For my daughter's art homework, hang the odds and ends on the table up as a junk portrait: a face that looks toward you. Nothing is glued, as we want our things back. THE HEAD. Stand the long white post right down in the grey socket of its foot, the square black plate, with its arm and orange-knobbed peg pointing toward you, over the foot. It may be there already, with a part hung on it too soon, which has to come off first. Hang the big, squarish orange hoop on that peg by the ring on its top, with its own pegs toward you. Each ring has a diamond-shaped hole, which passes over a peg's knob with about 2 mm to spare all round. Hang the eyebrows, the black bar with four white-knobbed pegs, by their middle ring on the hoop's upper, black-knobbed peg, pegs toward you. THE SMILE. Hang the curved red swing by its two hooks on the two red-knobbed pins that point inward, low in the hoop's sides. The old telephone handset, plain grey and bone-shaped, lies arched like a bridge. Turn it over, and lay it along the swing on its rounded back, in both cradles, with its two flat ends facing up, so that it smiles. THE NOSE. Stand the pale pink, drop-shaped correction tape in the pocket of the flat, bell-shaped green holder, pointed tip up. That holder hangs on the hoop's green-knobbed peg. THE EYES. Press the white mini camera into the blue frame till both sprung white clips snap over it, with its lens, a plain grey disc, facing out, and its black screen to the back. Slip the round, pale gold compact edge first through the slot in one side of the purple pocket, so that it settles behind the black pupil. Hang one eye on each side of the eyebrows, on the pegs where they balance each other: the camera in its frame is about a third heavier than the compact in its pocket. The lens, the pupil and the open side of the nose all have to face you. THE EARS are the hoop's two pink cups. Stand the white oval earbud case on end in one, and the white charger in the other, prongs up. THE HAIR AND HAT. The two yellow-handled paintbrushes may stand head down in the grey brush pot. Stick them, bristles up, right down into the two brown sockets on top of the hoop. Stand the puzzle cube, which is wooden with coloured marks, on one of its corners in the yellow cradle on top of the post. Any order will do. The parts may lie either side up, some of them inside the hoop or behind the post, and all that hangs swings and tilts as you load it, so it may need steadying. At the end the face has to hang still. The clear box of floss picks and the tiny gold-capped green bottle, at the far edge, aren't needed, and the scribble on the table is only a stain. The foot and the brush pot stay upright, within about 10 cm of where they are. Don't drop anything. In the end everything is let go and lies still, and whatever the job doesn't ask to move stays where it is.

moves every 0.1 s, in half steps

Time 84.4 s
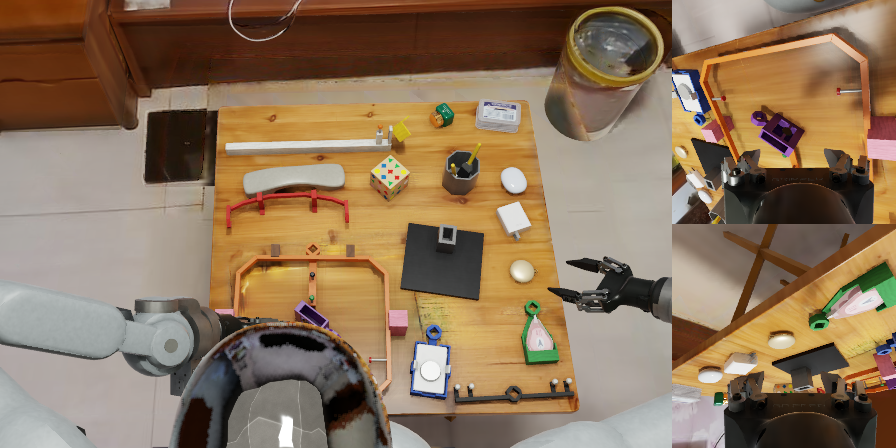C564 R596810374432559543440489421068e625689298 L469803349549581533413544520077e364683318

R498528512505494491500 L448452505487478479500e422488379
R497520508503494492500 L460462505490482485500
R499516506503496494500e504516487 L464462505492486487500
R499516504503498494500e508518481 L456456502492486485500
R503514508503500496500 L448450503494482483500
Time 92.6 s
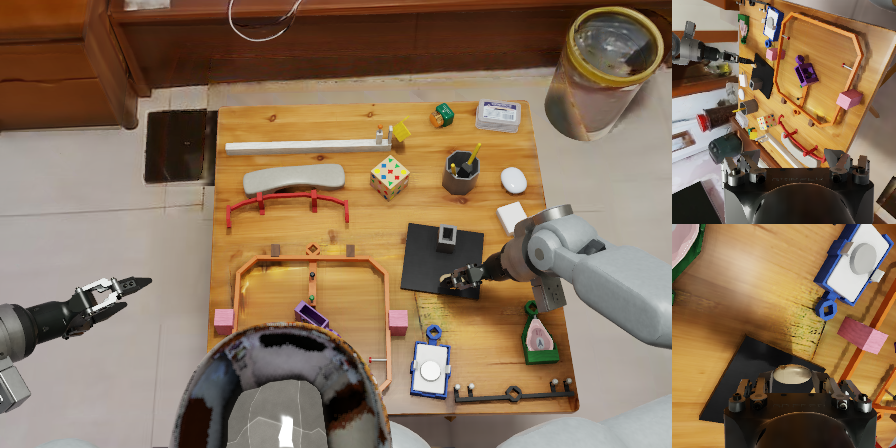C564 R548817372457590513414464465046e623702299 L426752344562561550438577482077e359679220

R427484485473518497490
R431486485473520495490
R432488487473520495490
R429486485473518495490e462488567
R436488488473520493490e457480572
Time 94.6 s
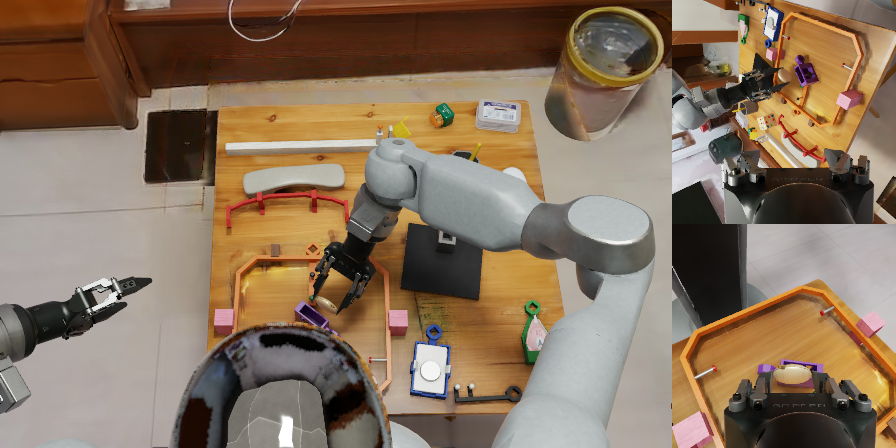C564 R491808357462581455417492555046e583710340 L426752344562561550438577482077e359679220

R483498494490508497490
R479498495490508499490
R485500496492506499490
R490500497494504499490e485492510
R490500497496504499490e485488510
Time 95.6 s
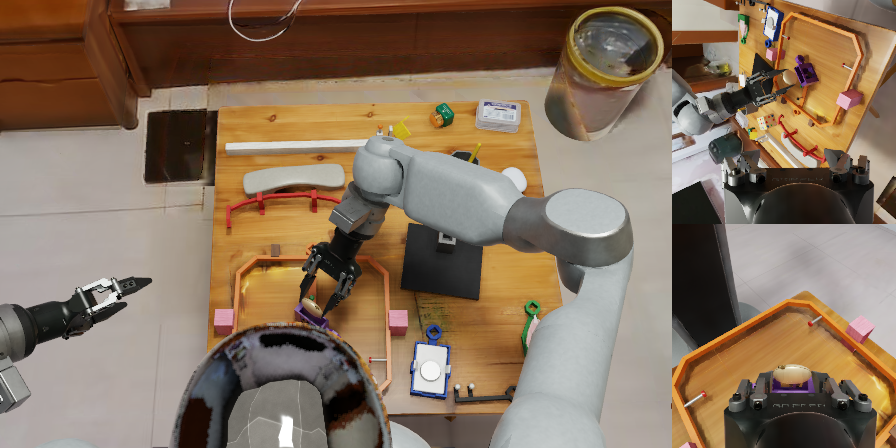C564 R485807356460577450422499562046e577710342 L426752344562561550438577482077e359679220

hold
hold
R500506498498498502490
R500510498499498506490
R500512498499498508490
R500512498499498508490
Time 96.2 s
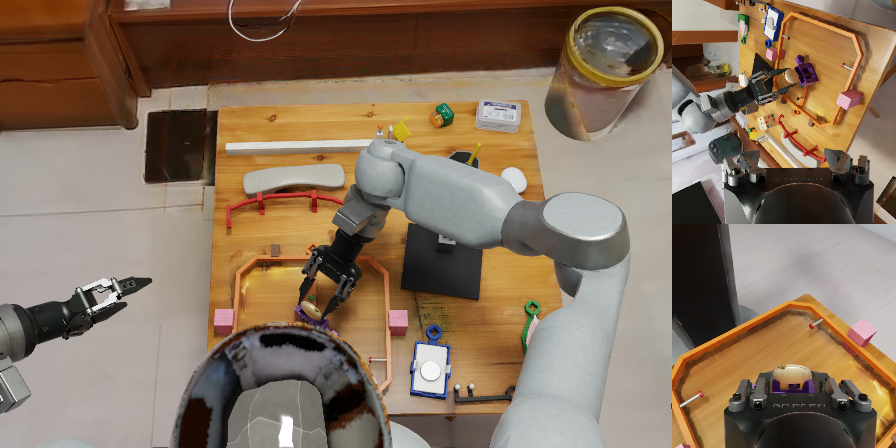C564 R485809355458574449421497561046e577712342 L426752344562561550438577482077e359679220

R502508502
R502504502e500492502
R500508502e499492504
R503514504
R500514502
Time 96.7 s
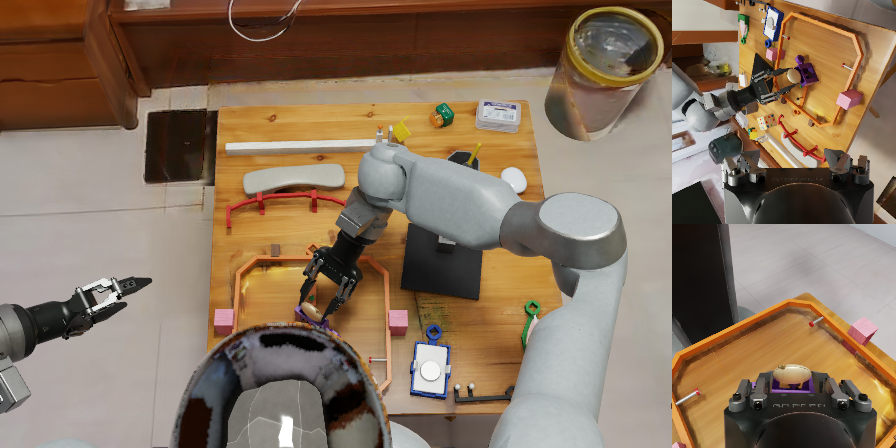C564 R485811355456574448421496561046e576712342 L426752344562561550438577482077e359679220

R502510500
R502508500
R500510502
R500514500
R500514498
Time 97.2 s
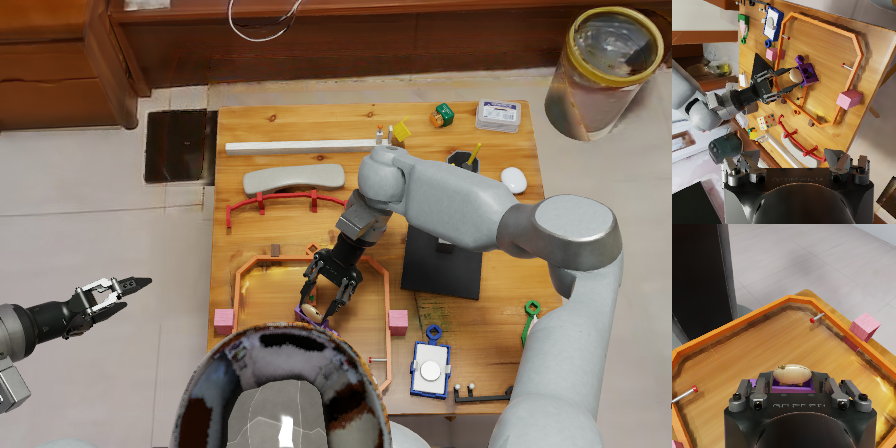C564 R485813355456574448421496561046e575714342 L426752344562561550438577482077e359679220

R502508500
R502504500
hold
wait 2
R500502500502500500517
R500500500502500500517
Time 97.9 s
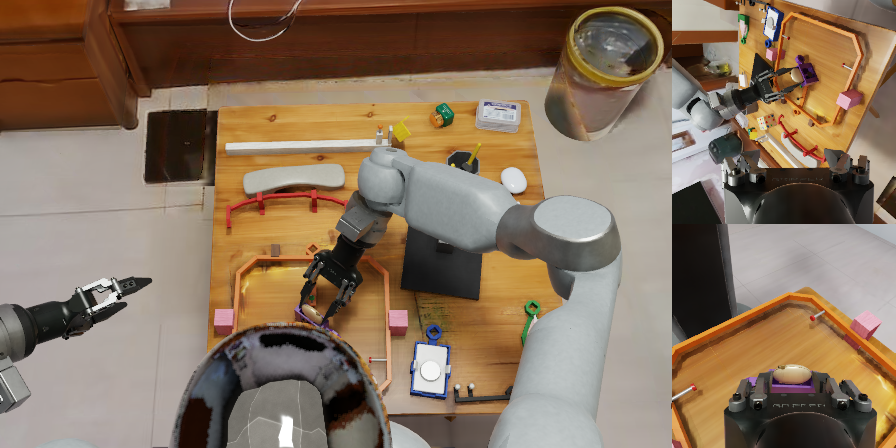C564 R485814355456574449421495561052e575714342 L426752344562561550438577482077e359679220

R502498500500500500515
R502500502500500500505
hold
hold
hold
R511484511
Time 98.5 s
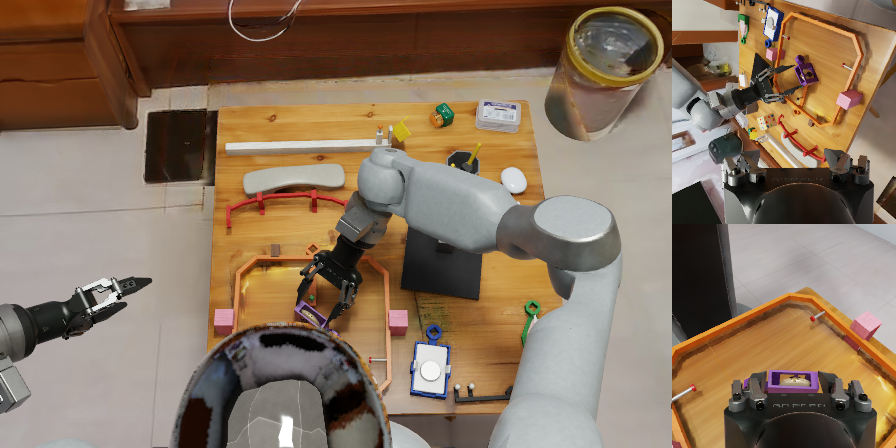C564 R485814355457574449421496561062e576714342 L426752344562561550438577482077e359679220

R519468522
R523464539502510500500
R522470548502518502500
R522484548500528502500
R516494548500536502500
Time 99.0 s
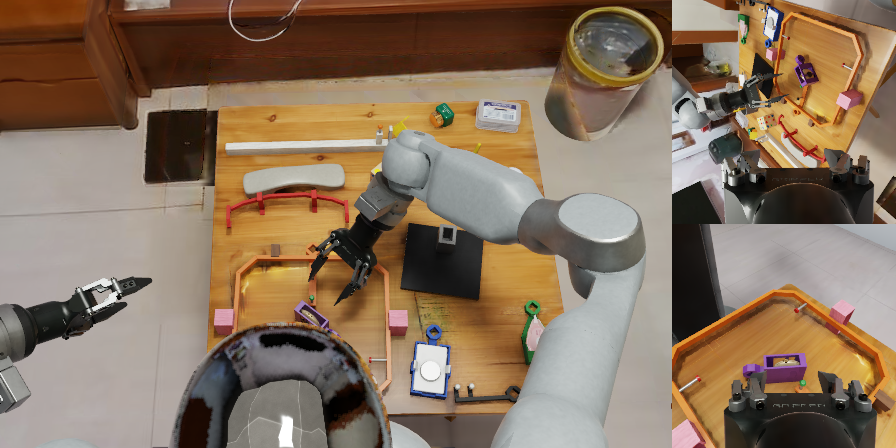C564 R490808365449574456431495572062e582711340 L426752344562561550438577482077e359679220

R516500546501538504500
R516500542499536504500
R515502540499536504500
R514500545501538504500
R515500540500538502500
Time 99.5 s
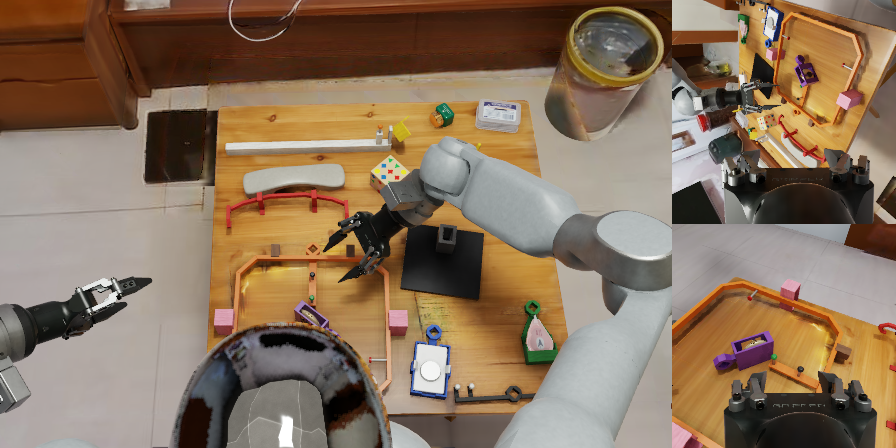C564 R494808378435572478461493592062e592711334 L426752344562561550438577482077e359679220

R515500540500536502500
R513500541499536504500e532520466
R516500542499538504500e532524464
R515500540501538504500
R513498541501536504500
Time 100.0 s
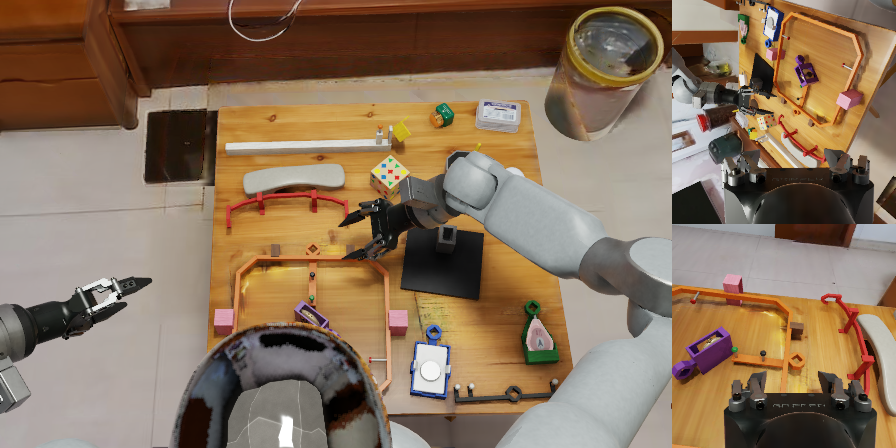C564 R498809390429570502495492600062e600715326 L426752344562561550438577482077e359679220

R513500541499536504500
R513502541499536504500
R513502541501536504500
R513500541501536504500
R513500539499536504500
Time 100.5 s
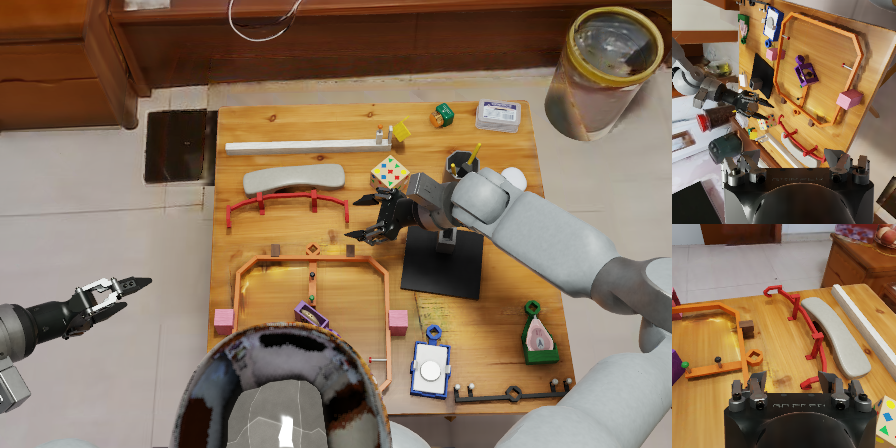C564 R502809403432568526529493595062e604718320 L426752344562561550438577482077e359679220

R513500539499536504500e509530473
R513500541500536502500e505534473
R513500541501536504500
R511498541501536504500
R513500541499536504500
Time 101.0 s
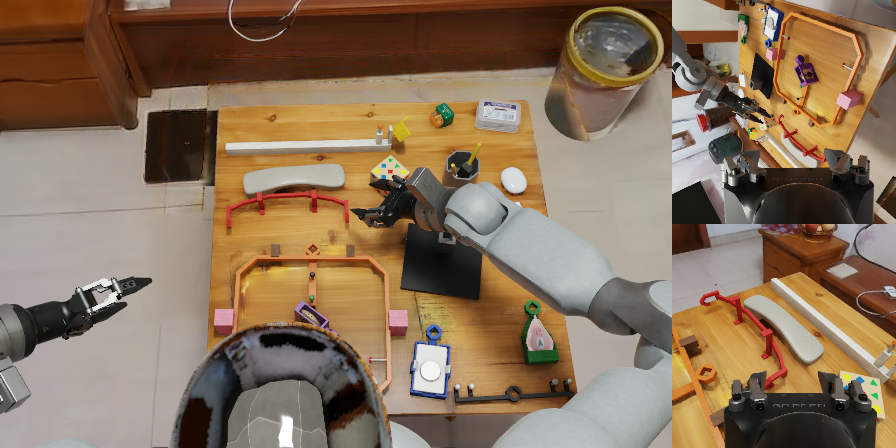C564 R508810415443567548560493580062e604725315 L426752344562561550438577482077e359679220

R507498539499536504500
R507500541501536504500
R505500540501534504500
R509500539501536504500
R509498541501536504500
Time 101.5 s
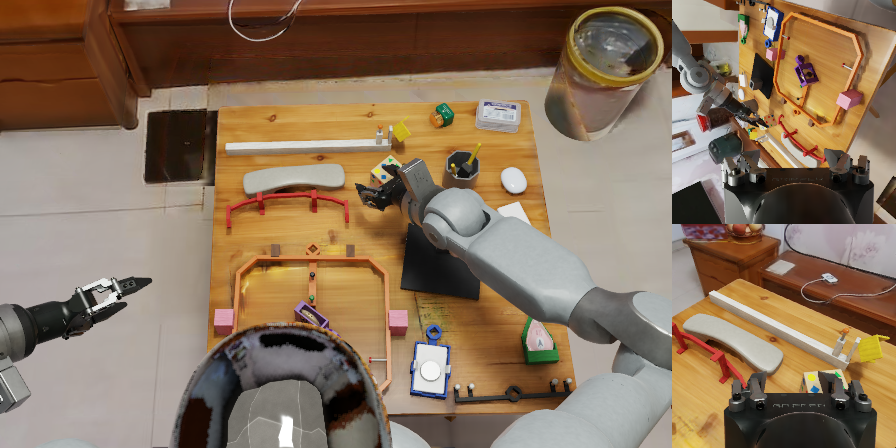C564 R512810427461565566584495554062e599732315 L426752344562561550438577482077e359679220

R507502539499536504500
R510502543499536504500
R512502545501536504500
R511502541501534504500
R508502531501528504500
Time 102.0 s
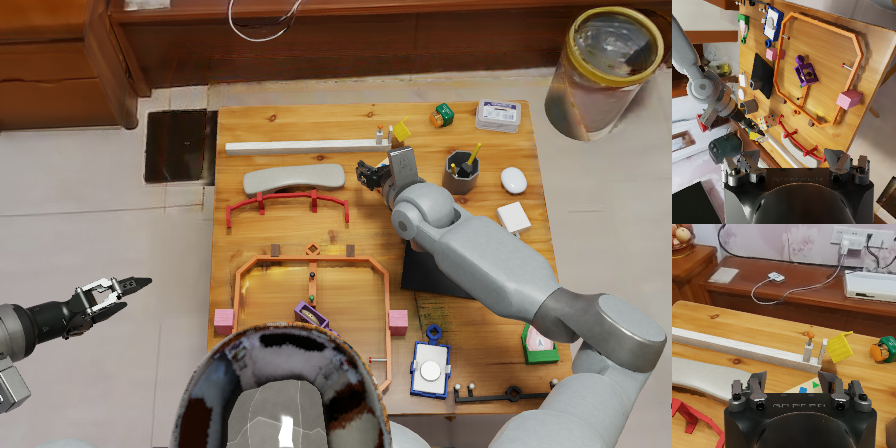C564 R516810438482564575597498525062e589740316 L426752344562561550438577482077e359679220

R508502527500522502500
R504502516498512502500
R502500512498510502500
R506500515500512500500
R502502514500512502500
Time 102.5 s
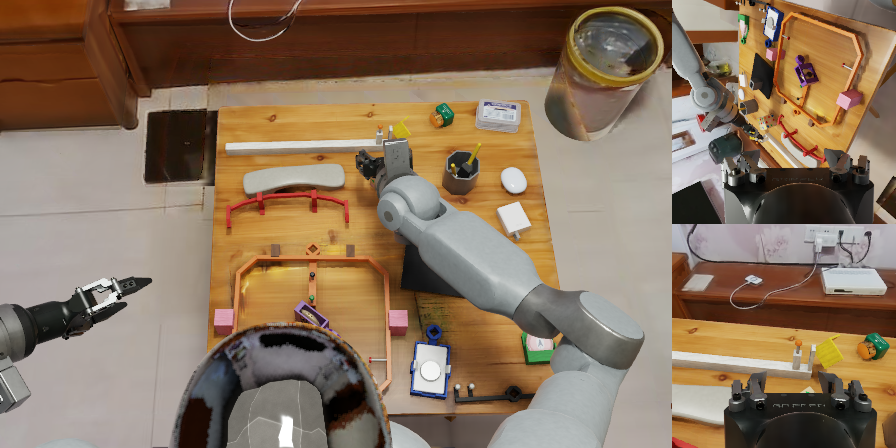C564 R518810442491564576599499513062e584743318 L426752344562561550438577482077e359679220

R501502510500510502500
R505502509500510500500
R501502510500508500500
R501502510500508502500
R503500510500508502500
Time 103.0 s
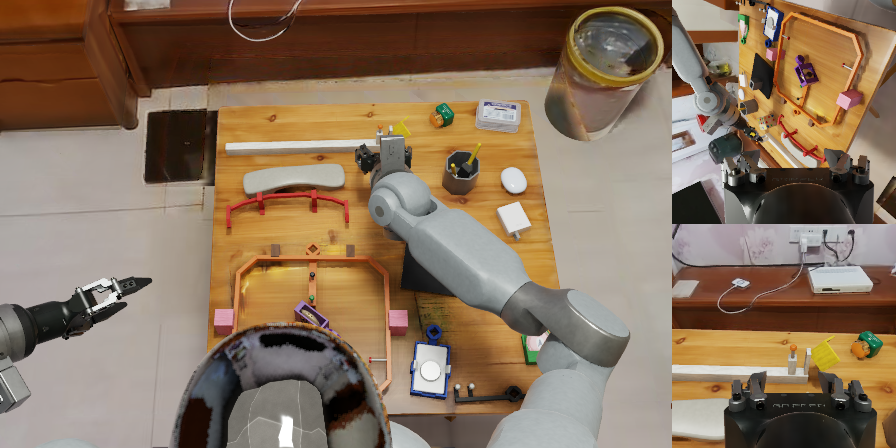C564 R518810445496564577600500505062e580744319 L426752344562561550438577482077e359679220

R501500504e497494508
Re501492508
R502496502
R504496503
R503496504
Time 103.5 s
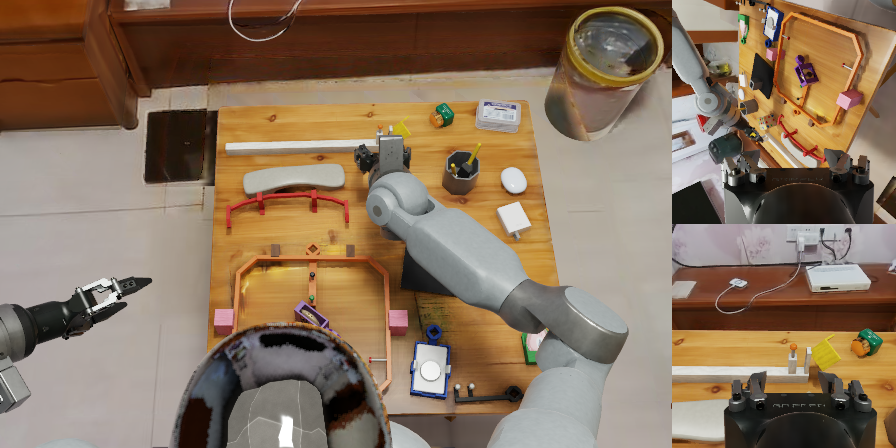C564 R518811445497564577600500503062e579744320 L426752344562561550438577482077e359679220

R502496502
R502496502
hold
hold
hold
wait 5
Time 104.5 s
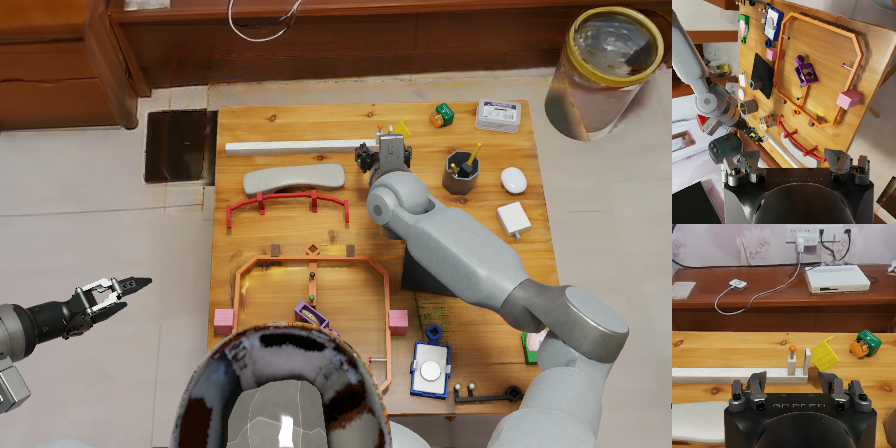C564 R519810445498564577600500503062e579743321 L426752344562561550438577482077e359679220

R499506506498500500460
R500510514498500500460
R500514518500500498466
R500516516500500498485
R498518518500500500495
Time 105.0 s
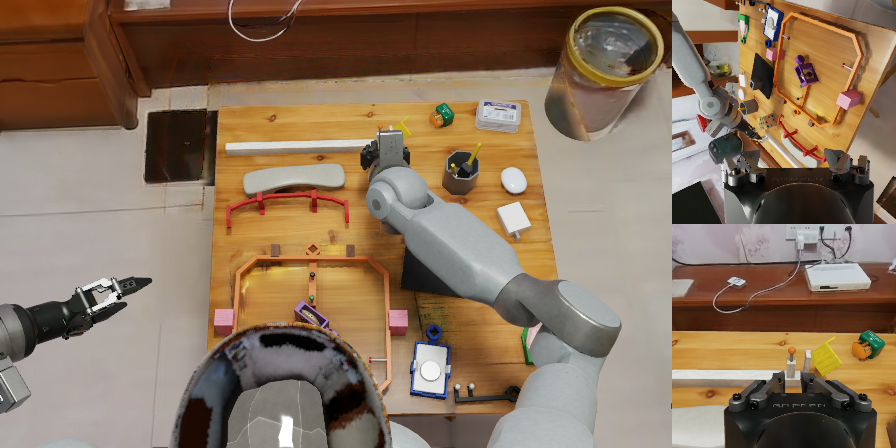C564 R519813448498564577600500503018e577743323 L426752344562561550438577482077e359679220

R499520524
R499522524
R499520520
R498516518
R499510510
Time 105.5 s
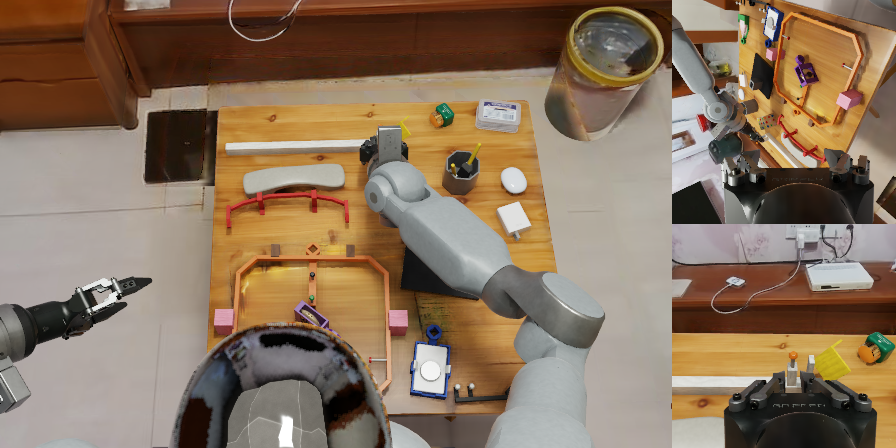C564 R519817453498564577600500503017e572743325 L426752344562561550438577482077e359679220

R499508508
R499508508
R497508510
R497508510
R497508508
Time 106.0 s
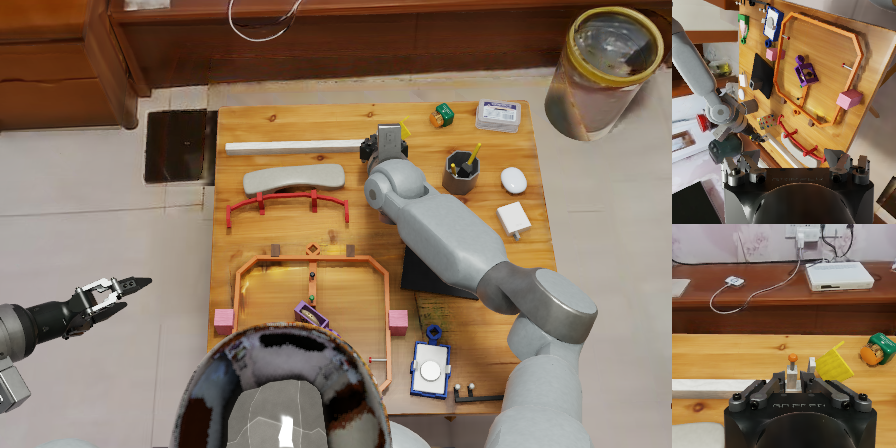C564 R519819455498564577600500503017e570742327 L426752344562561550438577482077e359679220

R497508508
R499506506
R498504502
hold
hold
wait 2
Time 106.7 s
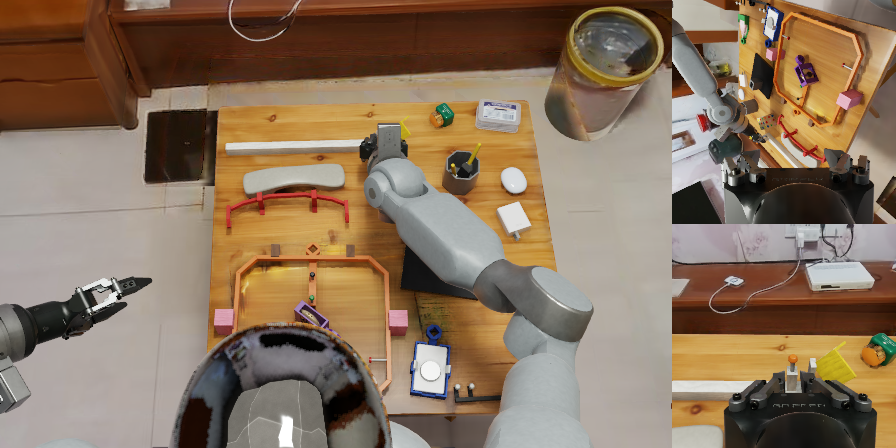C564 R519820456498564577600500503017e569742327 L426752344562561550438577482077e359679220

R498500500500500500482
R498500500500500500482
R498500500500500500489
R500500500500500500489
R500500500500500500489
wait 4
R500484500
R500466500
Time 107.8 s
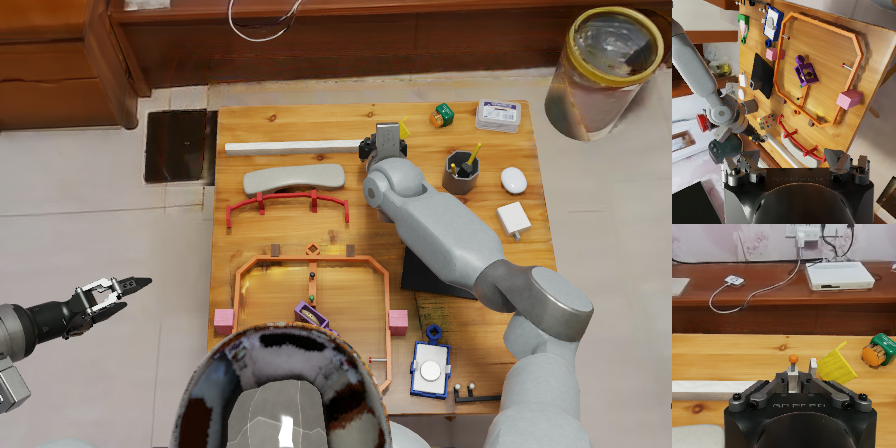C564 R518818456498565576600499503012e569742327 L426752344562561550438577482077e359679220

R500452502
R499444506
R499444504
R499444504
R499464504
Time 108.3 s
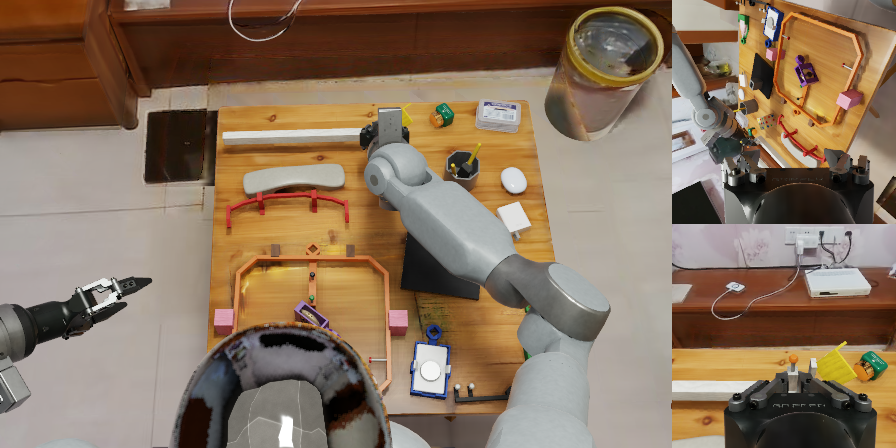C564 R518807456498564577600499503012e573740327 L426752344562561550438577482077e359679220

R498484502
hold
hold
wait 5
R512482498506494497490 L519508510504504501500
R522462497511490494490 L539518519508508501500
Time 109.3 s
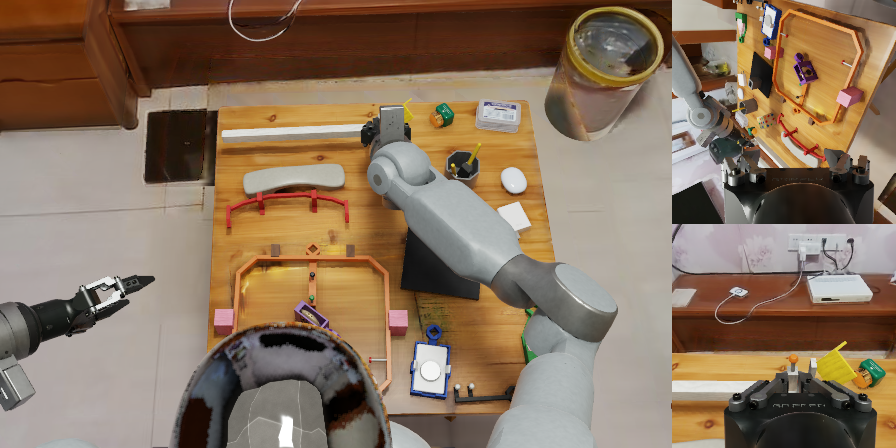C564 R520803456497562578600498505012e577739327 L428753346562561550437576485077e358679223

R532448496517486490490 L557524521510512501500
R527442492519484489490 L562528524510512503500e465492575
R525446491517486490490 L559524521510512501500e468490577
R525442489517486488490 L557526519508512501500
R521436487519486487490 L557530523510512503500
